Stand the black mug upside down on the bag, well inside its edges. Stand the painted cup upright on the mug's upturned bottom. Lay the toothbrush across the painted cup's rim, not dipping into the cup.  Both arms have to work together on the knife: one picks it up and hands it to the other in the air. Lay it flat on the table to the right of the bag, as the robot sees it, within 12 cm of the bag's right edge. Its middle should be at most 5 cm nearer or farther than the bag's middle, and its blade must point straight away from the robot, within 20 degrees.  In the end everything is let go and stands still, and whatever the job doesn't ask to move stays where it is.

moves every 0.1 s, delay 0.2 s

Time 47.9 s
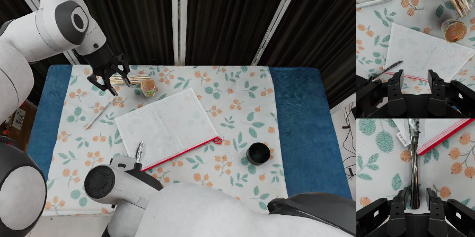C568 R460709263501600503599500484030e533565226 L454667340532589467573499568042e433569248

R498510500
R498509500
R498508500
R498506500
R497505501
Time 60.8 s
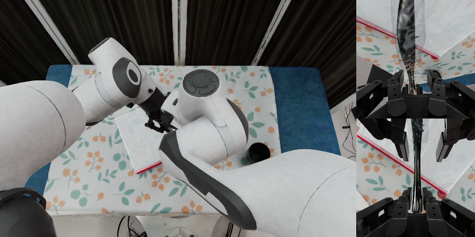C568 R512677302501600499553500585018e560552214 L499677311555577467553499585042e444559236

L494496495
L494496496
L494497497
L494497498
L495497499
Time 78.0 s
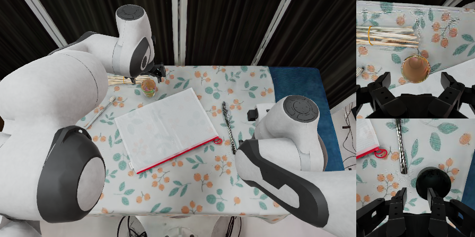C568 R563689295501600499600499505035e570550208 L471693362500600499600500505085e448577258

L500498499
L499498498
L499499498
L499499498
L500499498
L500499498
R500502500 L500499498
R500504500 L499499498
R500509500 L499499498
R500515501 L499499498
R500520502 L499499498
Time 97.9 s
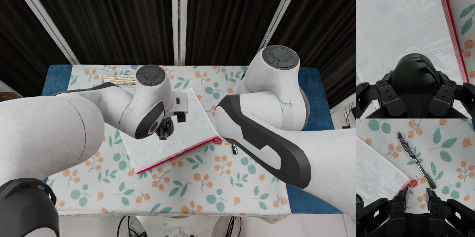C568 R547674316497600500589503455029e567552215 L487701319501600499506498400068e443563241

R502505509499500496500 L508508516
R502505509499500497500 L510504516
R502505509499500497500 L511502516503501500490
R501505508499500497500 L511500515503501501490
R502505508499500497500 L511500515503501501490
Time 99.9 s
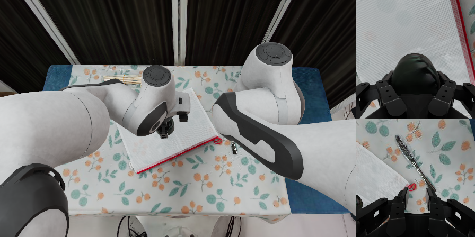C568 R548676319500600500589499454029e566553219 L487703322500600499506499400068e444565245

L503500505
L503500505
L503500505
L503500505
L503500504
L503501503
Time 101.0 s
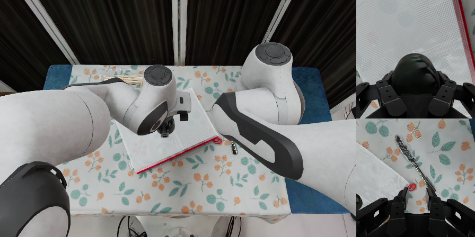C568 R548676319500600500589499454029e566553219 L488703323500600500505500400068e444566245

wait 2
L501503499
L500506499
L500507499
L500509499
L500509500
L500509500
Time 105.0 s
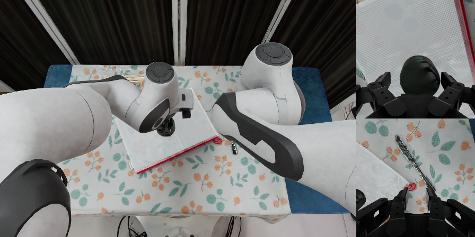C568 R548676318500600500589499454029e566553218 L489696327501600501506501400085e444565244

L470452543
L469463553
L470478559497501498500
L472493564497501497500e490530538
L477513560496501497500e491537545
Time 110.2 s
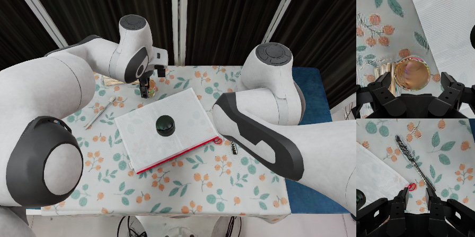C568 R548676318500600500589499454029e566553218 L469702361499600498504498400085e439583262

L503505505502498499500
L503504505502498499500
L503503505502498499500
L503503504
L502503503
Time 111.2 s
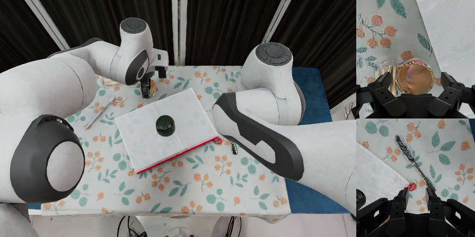C568 R548676318500600500589499454029e566553218 L470704362500600500505500400085e439584263

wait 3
L500500499500500500460
L500500499500500500460
L500499499500500500460
L500500499500500500460
L500500499500500500460
L500500499500500500460
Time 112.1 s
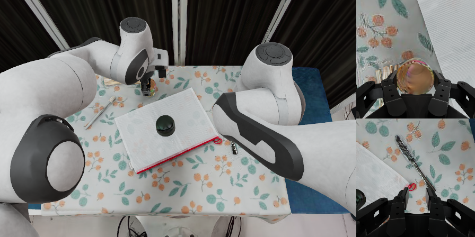C568 R548676318500600500589499454029e566553218 L470704362500600500505500400054e439584263

L500499499500500500460
L500499499500500500460
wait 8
L500494499
L500489499
L500478499
L500466499
L500453496
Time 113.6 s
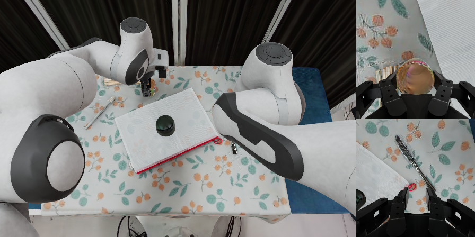C568 R548676318500600500589499454029e566553218 L470703363500600501505501400054e439583262

L499444491
L503440480
L506439470
L512446454497500498490
L515454440497500498490
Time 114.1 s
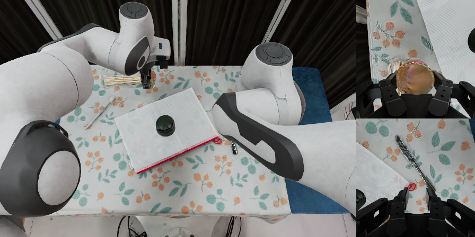C568 R548676318500600500589499454029e566553218 L472687364499600502505503400054e440577257

L517466428497500499490
L517474422
L517485419
L518493420
L514506427
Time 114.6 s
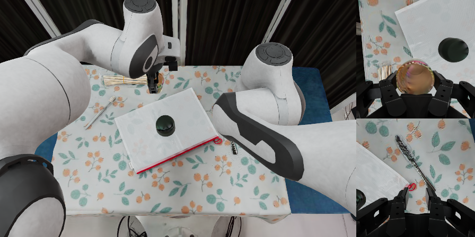C568 R548676318500600500589499454029e566553218 L482675346500600500504500400054e443565244

L511516434
L504523450
L500526463
L496522477
L495516486
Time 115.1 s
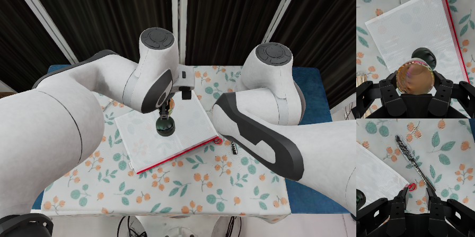C568 R548676318500600500589499454029e566553218 L489681326500600500504500400054e447558233

L495510492
L495507495
L495505496
L495504496
L495504496
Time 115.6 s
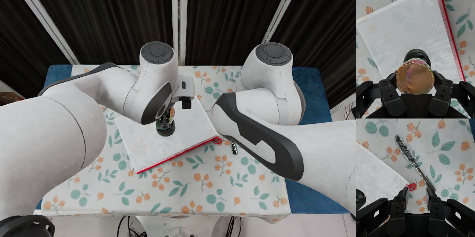C568 R548676318500600500589499454029e566553218 L489684324500600500505500400054e447558233

L495504496
L496504496
L496504496
L496504496
L496503497
L497502497
L497502497
L497502497
L497502497
L497502497
L497502497
L497501498
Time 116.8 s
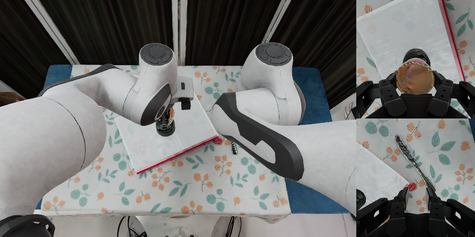C568 R548676318500600500589499454029e566553218 L489684324500600500505500400054e447558233

L498499499
L498498500
L499498500
L499498500
L499498500
L499498500
L499498500
L499498500
L499498500
L499498500
L497500501
L496503501
L496504501
L497506501
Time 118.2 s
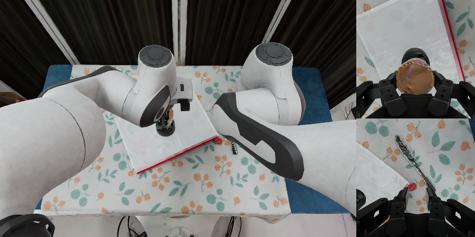C568 R548676318500600500589499454029e566553218 L488685323500600500506500400054e447558233

L498508500
L500510500
L501511500
L502512500
L503513501
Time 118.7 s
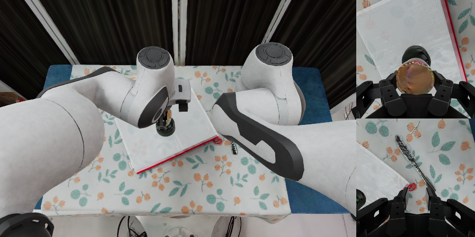C568 R548676318500600500589499454029e566553218 L486686323499600501506501400054e446558233

L504512502
L504511502
L505510502
L505510502
L505510502
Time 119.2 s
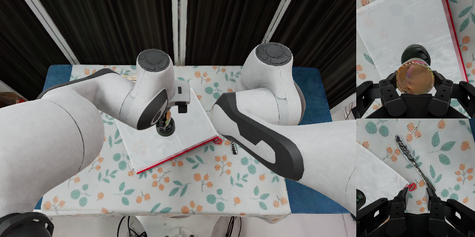C568 R548676318500600500589499454029e566553218 L486687323499600501506501400054e446558233

L505510502
L505510502
L500500500500500500490
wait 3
L500500500500500500531
L500500500500500500531
L500500500500500500531
L500500500500500500522
L501500499500500500510
hold
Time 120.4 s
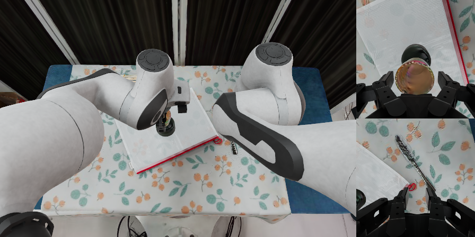C568 R548676318500600500589499454029e566553218 L486687323499600501506501400085e446558233

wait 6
L500499500
L500498500
L499491500
L499484500
L497470501500498500500
L495457501500497500500
L483448503499492500500
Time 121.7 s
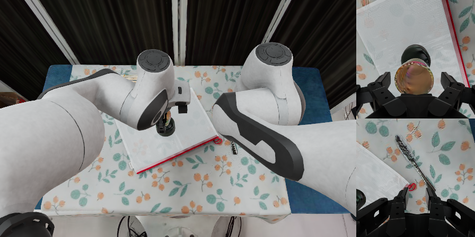C568 R548676318500600500589499454029e566553218 L486685323499600502507502400085e447557231

L471445505499489500500
L452454508499485500500
L439465511499481499500
L430481513498479499500
L427493514498477498500
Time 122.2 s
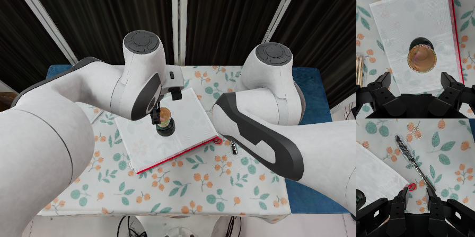C568 R548676318500600500589499454029e566553218 L473671327498600503524504403085e447554225

L428504515497475498500
L430511516497474497500
L434520518498474497500
L437529521498475496500
L442540524499475497500
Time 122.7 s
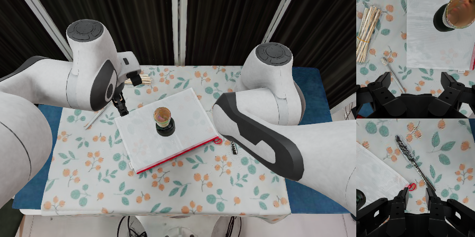C568 R548676318500600500589499454029e566553218 L444673331497600502554503416085e441555226

L446548525499476497500
L456554523499478497500
L465557521499480497500
L477552517499485498500
L486546515499489499500
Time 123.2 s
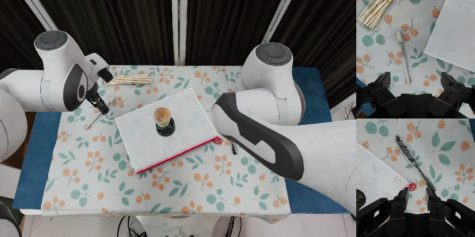C568 R548676318500600500589499454029e566553218 L427689334499600501575501434085e434560235

L494532513500493499500
L498521512500497499500
L499510511e501509512
L498504510e503506509
L498501509
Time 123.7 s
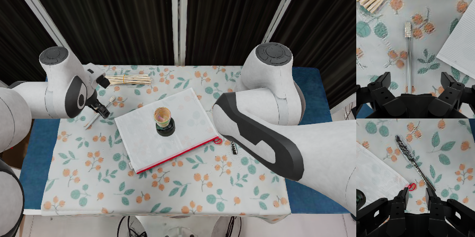C568 R548676318500600500589499454029e566553218 L424702336500600500581500441085e429566244

L499500509
L500500508
L499499508
L499499508
L499499508
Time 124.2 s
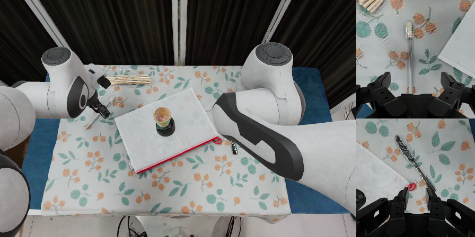C568 R548676318500600500589499454029e566553218 L424703336499600500580501441085e429567245

L500500508
L500500508
L500500507
L501501505
L501502505
L501502505
L501502505
L501502505
L501502505
L501501504
L500501502
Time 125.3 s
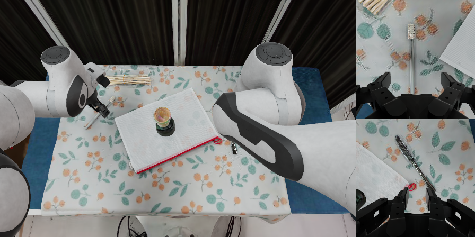C568 R548676318500600500589499454029e566553218 L424702338499600501581501441085e429567245

hold
hold
hold
hold
hold
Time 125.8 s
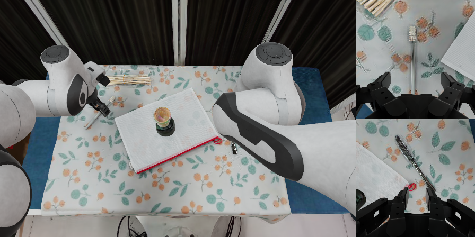C568 R548676318500600500589499454029e566553218 L424703338500600500581500441085e429568246

hold
hold
hold
L500501500500500500460
L499504501500500500460
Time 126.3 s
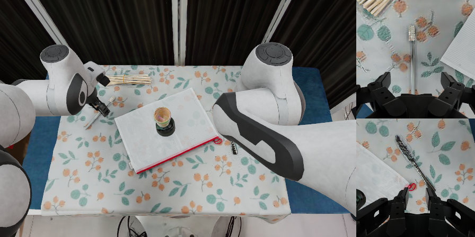C568 R548676318500600500589499454029e566553218 L423703338500600500581500441084e429568246

L498509501500500500460
L496515502500501500461
L496519503500501501477
L497520504501501501487
L498519506
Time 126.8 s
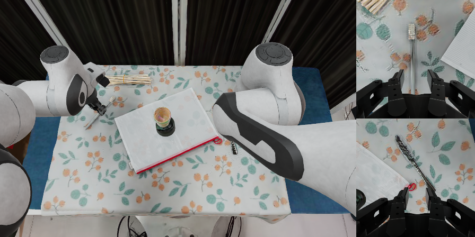C568 R548676318500600500589499454029e566553218 L423705337501600499581499441028e429569247

L498517506
L498514506
L497512505
L497511505
L497510505
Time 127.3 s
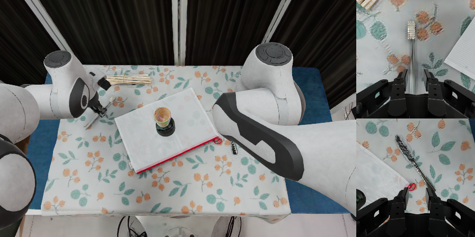C568 R548676318500600500589499454029e566553218 L423710337501600498581498441028e428572250

L497509505
L498508505
L498506505
L498504505
L497503505
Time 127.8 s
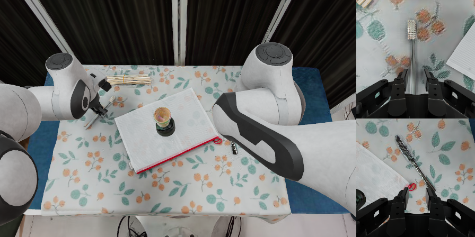C568 R548676318500600500589499454029e566553218 L423712337502600498581498441028e427573251

L497503505
L498503504
L499503502
L500502501
hold
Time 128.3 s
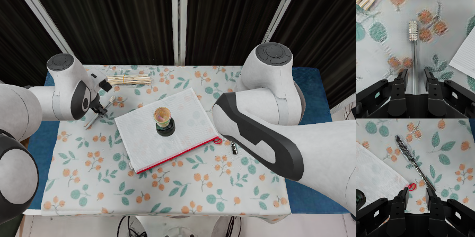C568 R548676318500600500589499454029e566553218 L422713338500600500580500439028e427573251

hold
hold
hold
hold
hold
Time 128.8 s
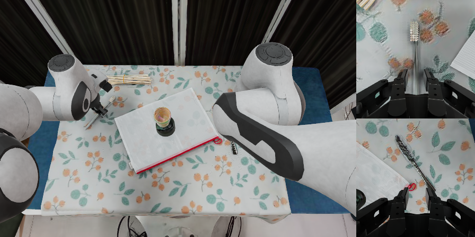C568 R548676318500600500589499454029e566553218 L422713339500600500580500440028e427573251

L500499499500500500472
L500499499500500500472
L500499499500500500475
L500499499500500500490
L500499499500500500491
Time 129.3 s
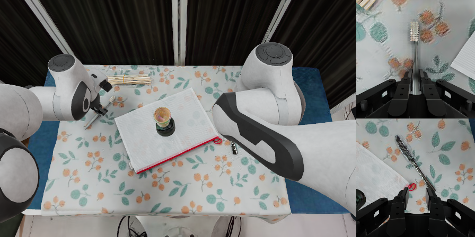C568 R548676318500600500589499454029e566553218 L422713339500600500580500440010e427573251

L500499499500500500491
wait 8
L500494499
L500490499
L501477499
L502464498
L508447496
L513435492
L525429487
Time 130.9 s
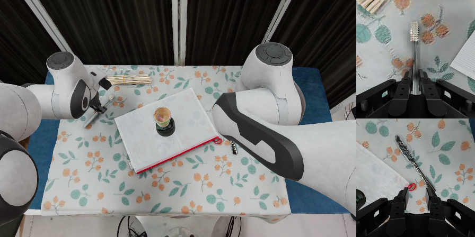C568 R548676318500600500589499454029e566553218 L423706340498600501580502440010e429569247

L534429482
L544435476498499498491
L551442472498499498491
L557451470498499498491
L561457469
